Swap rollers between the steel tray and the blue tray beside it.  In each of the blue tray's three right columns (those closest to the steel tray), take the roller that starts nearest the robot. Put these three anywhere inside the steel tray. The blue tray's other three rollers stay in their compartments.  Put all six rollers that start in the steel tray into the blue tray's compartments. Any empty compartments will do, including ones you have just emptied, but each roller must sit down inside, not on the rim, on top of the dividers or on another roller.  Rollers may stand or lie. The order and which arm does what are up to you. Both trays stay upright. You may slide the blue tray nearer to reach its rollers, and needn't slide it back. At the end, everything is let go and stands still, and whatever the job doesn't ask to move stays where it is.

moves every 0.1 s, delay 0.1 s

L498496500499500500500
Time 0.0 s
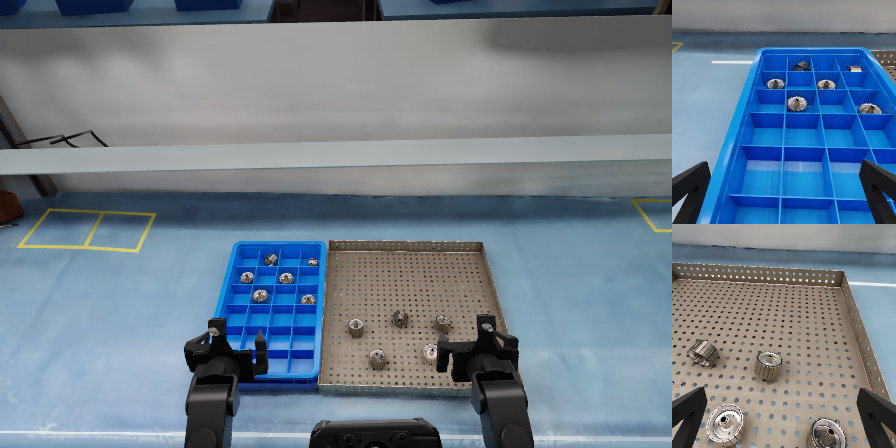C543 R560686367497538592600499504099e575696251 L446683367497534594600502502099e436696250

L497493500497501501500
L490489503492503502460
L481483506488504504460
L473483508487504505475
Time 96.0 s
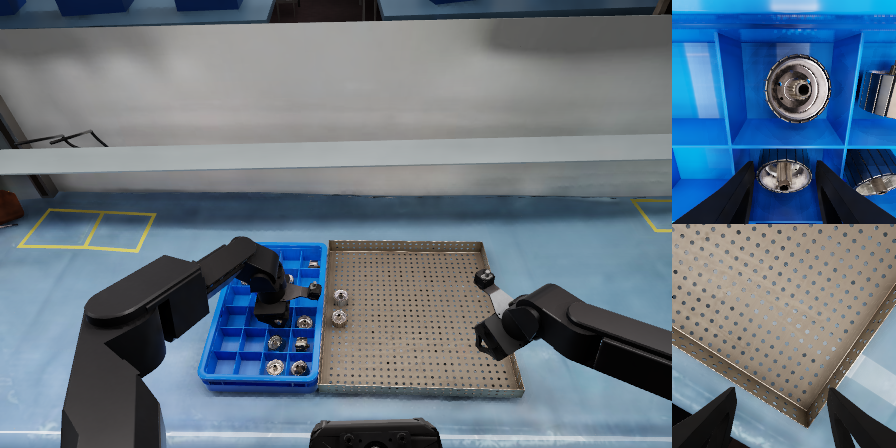C543 R568679358483594529586500551060e635614299 L465705388509600500497500400040e422622336

hold
L500494500
L500488500
L501470501
L500455503501499499500
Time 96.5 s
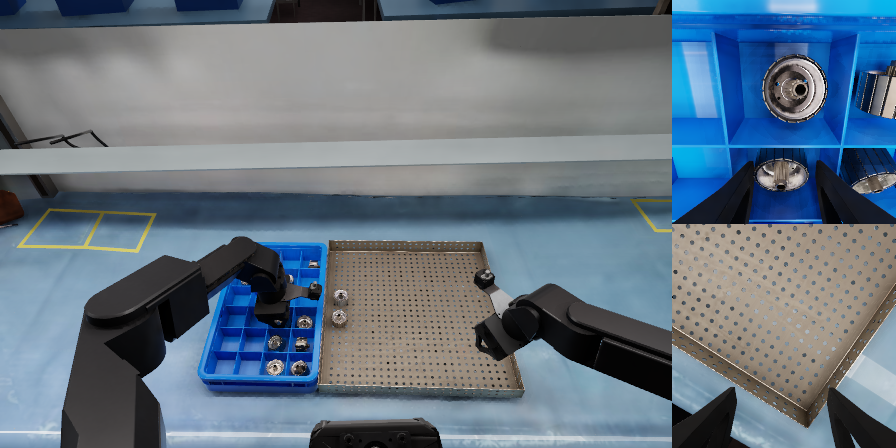C543 R568679358483594529586500551060e635614299 L465704387508600498498499400040e422621336

L499457512503491498483
L496471518504483498483
L495488518503475498492
L496493520503470497500
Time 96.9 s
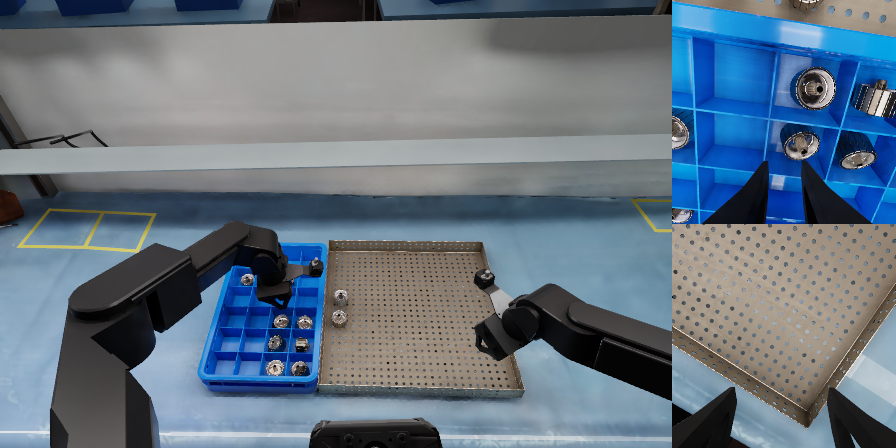C543 R568679358483594529586500551060e635614299 L466693391510600502511501401021e419616336

L497496519503468496500
L498501516502468495500e493518494
L499503515501468495500e497519495
L501502517502468495500
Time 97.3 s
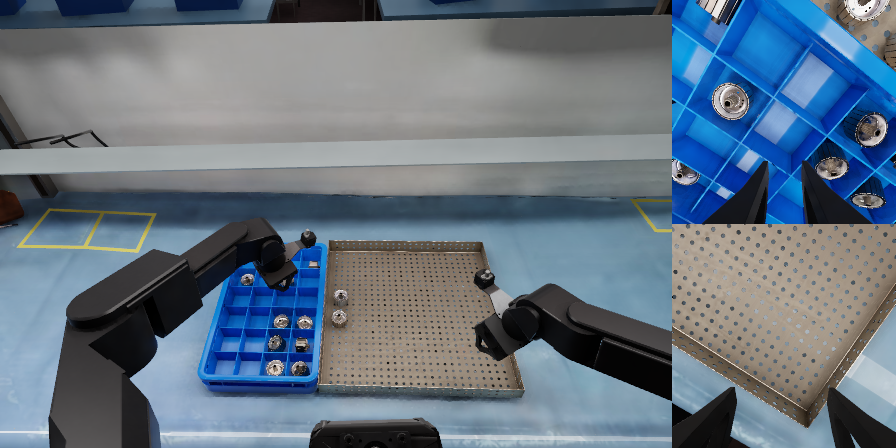C543 R568679358483594529586500551060e635614299 L465691402510599514562505421021e418620335

L503499519502469496500
L510498518502469495500
L510500518502469494500
L505503518501469495500
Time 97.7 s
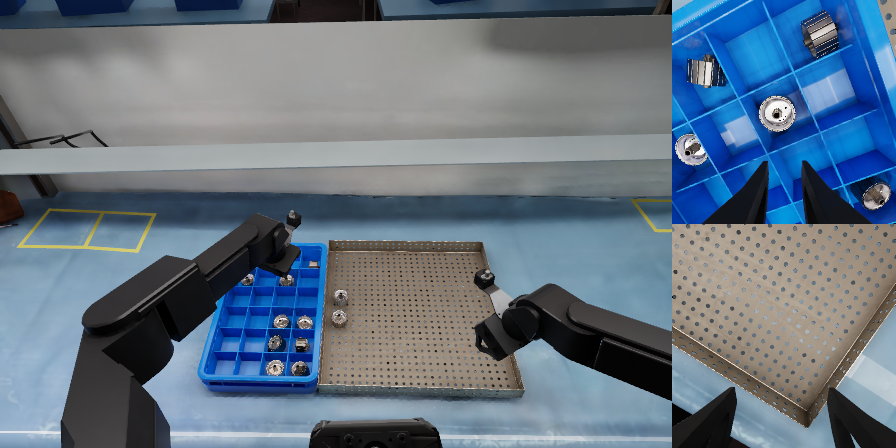C543 R568679358483594529586500551060e635614299 L465690411505597523592505460021e422624335

L501505516501474496500
L503505513501480496500
L501511506499488497500
L499517501498495498500
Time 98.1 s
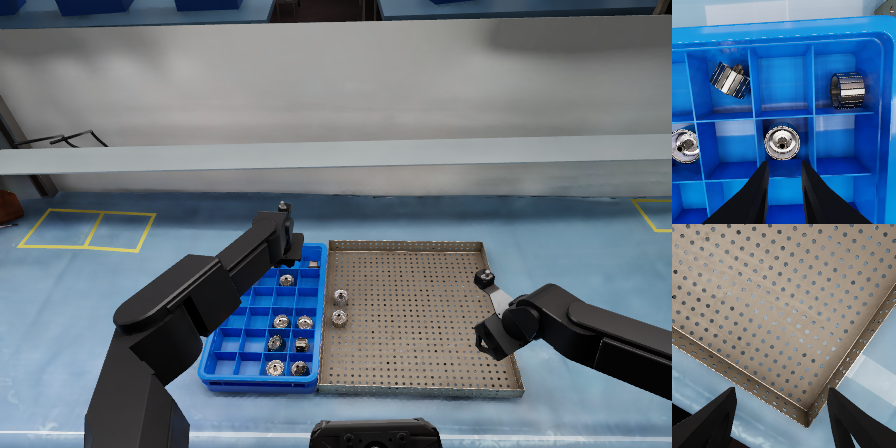C543 R568679358483594529586500551060e635614299 L466690417501596527600501491021e429626338

L498520498
L498521497
L500514498
L501508498
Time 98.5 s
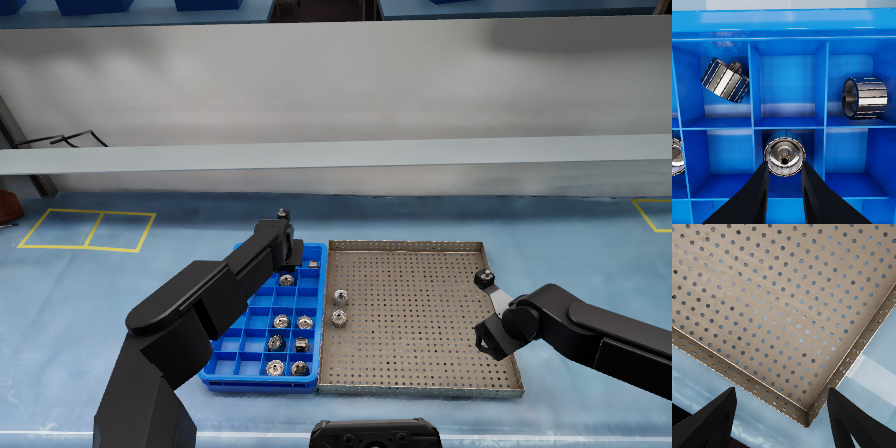C543 R568679358483594529586500551060e635614299 L465697418500596527600501496021e433629338

L501503499
L501502499
L502502499
L502502498
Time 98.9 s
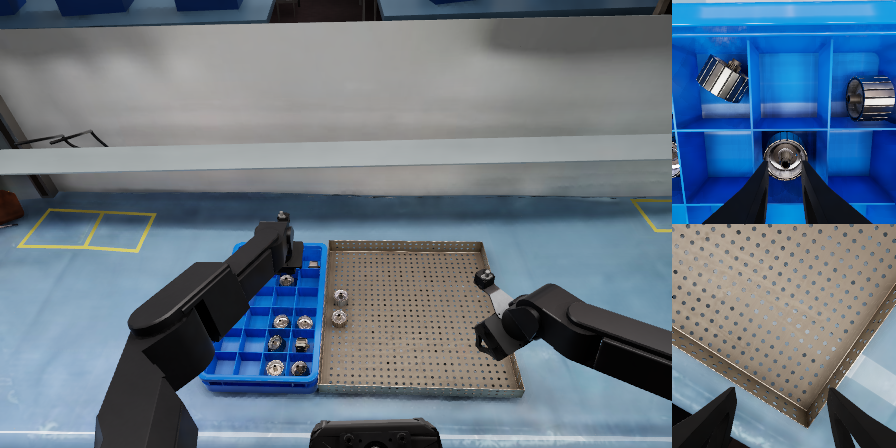C543 R568679358483594529586500551060e635614299 L465698418500596527600501496021e433630338

L502501498
L502501498
hold
hold
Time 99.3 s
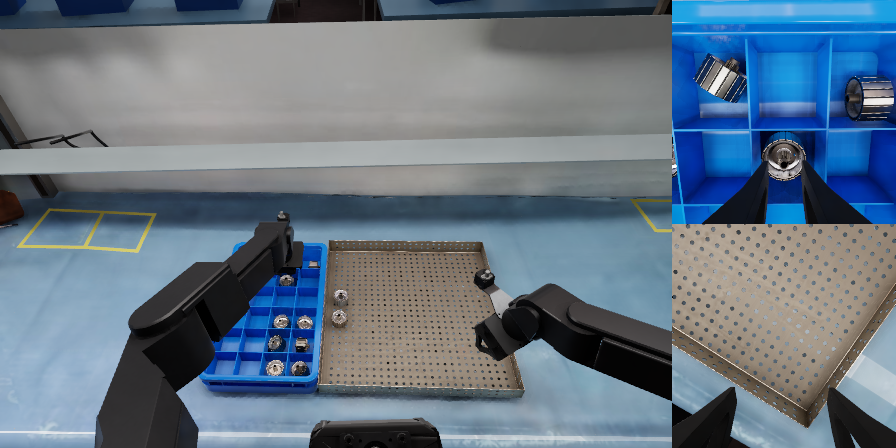C543 R568679358483594529586500551060e635614299 L465698418501597526600500496021e433630338

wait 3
L499501499
L500502498
L501505498
L502508498
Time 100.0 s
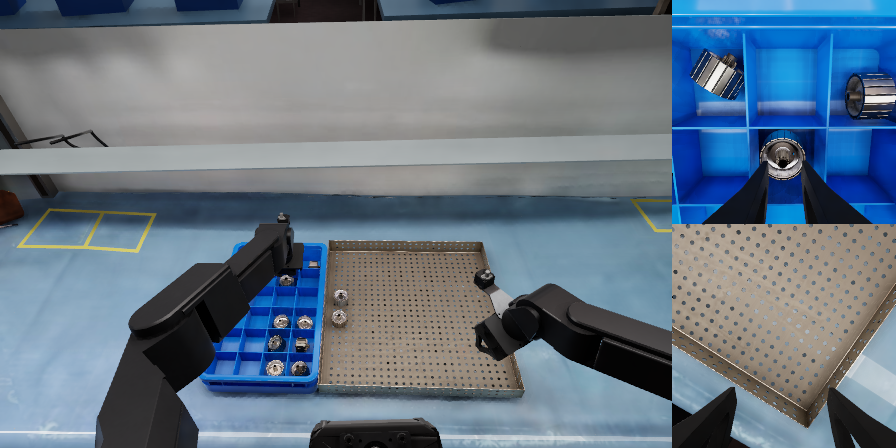C543 R568679358483594529586500551060e635614299 L465699417501597526600500496021e433631338

L501509499
L500509500
L500506500
L502504500
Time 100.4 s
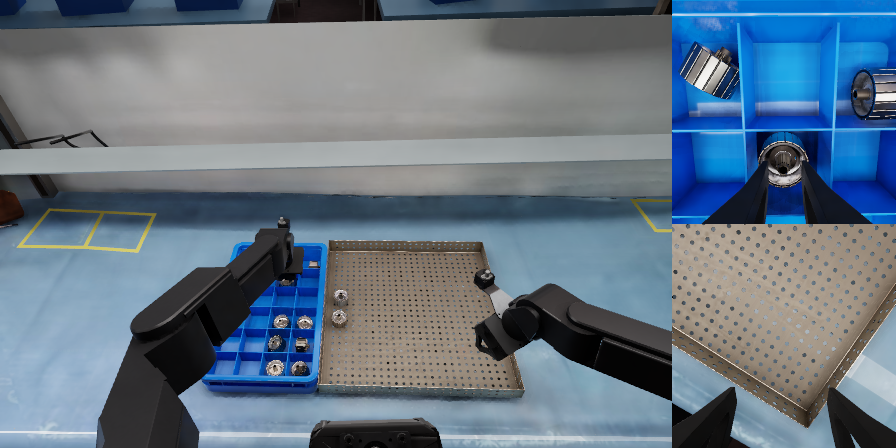C543 R568679358483594529586500551060e635614299 L465702417501597526600500496021e434632337

L503502501
L503501501
L503500500
L503500500
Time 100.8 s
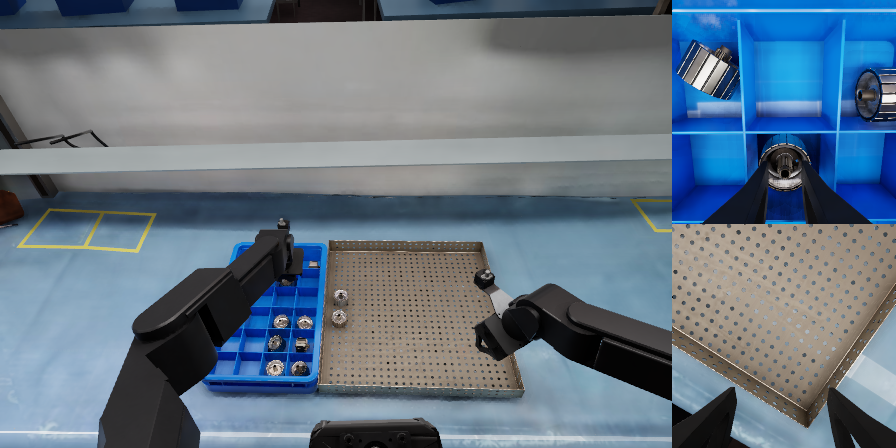C543 R568679358483594529586500551060e635614299 L465703417501597526600500496021e434632338

L503500500
L503500500
L503500500
hold
hold
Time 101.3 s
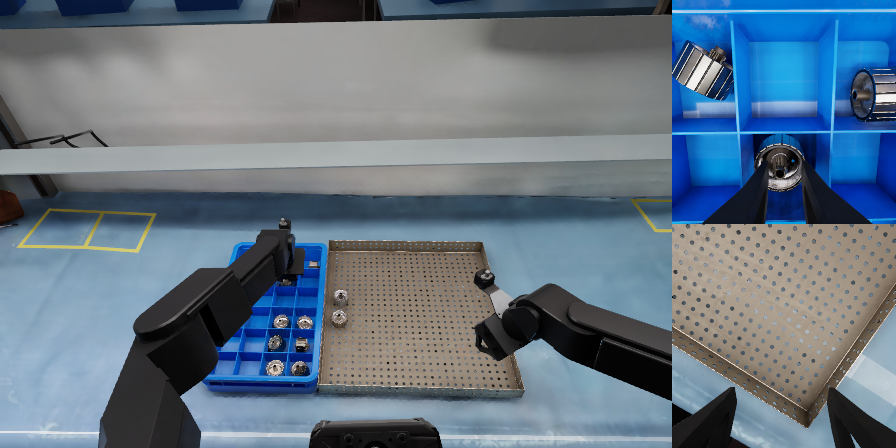C543 R568679358483594529586500551060e635614299 L466703417502597526600499496021e434632338

hold
hold
L499500500500500501478
L499500500500500501478
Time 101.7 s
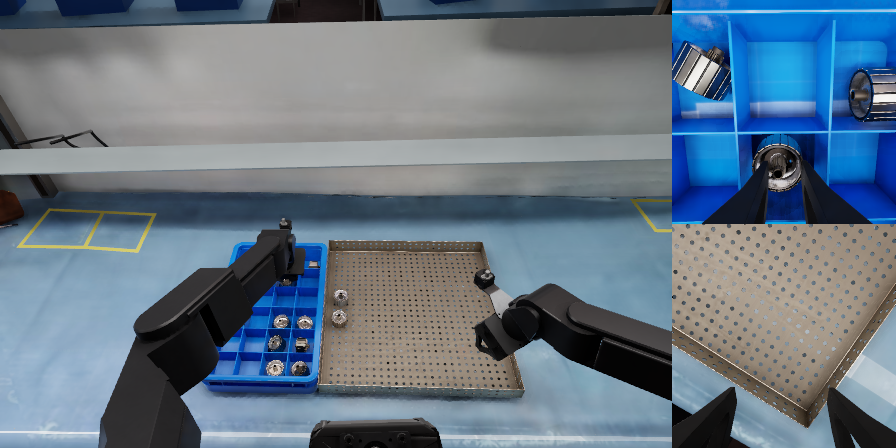C543 R568679358483594529586500551060e635614299 L466703417502597526600499496021e434632338

L499500500500500500491
L500500500500500500494
L500500500500500501494
L499500500500500501494
L501494501
L501488501
